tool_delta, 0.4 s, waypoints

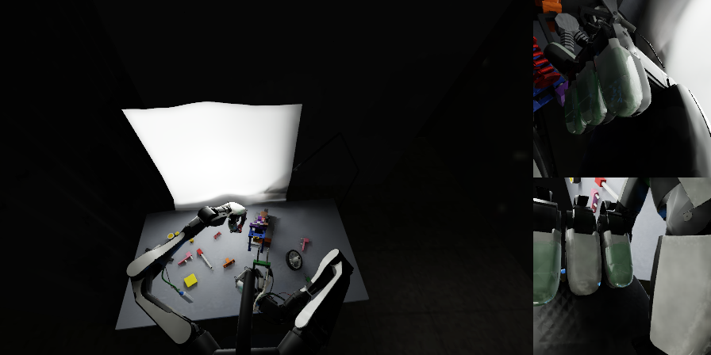R -50 1049 287, 6 84 54, 99 2 -15, 9, tips 44 87 62, 47 56 69, 19 76 -1, 32 72 -13, 47 73 -29. L -126 996 471, 38 81 -44, 43 27 86, 17, tips 15 -92 65, 20 -51 71, 9 -76 -4, 27 -74 -14, 44 -77 -30. Camera 1200, 1 78 63, 100 -1 0

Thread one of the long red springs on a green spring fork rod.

R500500500500500500491t500500500i500500500 L402464469520490518483t500500500
